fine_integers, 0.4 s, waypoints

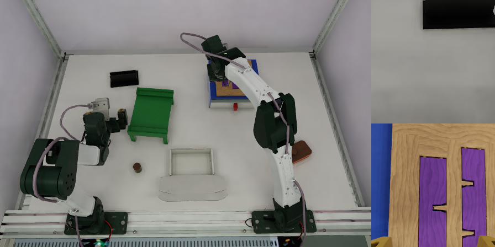R 519 -136 128, 53 -19 -83, 0 -97 23, 49. L 388 303 68, 91 6 -41, 8 -100 2, 93. Camera -168 6 954, 50 0 -87, -1 -100 -1
51911,-13623,12781,28074,953,8033,4939,38768,30345,6835,-26149,-1154,-16876,9300

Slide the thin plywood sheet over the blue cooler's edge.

53610,-12060,9934,27980,1009,7897,4956,38768,30346,6836,-26141,-1158,-16891,9300
